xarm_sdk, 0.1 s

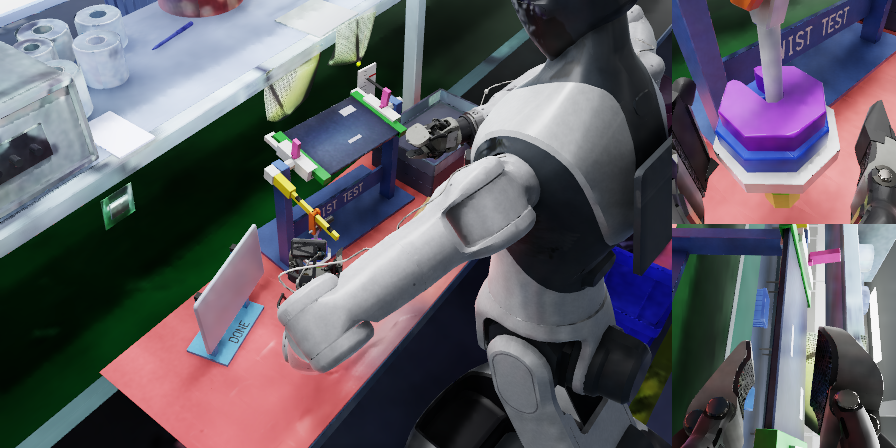R 334 -36 296, 38 92 -6, 3 6 100, 34. L 358 235 156, 67 -74 -2, -74 -67 -2, 86. Camera -311 890 1140, 49 -52 -69, -73 -69 0
right.set_servo_cartesian([333.9, -36.1, 296.3, 93.6, -0.2, 157.3])
right.set_gripper_position(238)
left.set_servo_cartesian([357.7, 235.3, 156.3, -134.6, -88.4, -93.1])
left.set_gripper_position(606)

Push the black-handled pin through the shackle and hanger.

right.set_servo_cartesian([334.0, -50.3, 298.8, 94.1, -0.5, 156.3])
left.set_gripper_position(608)
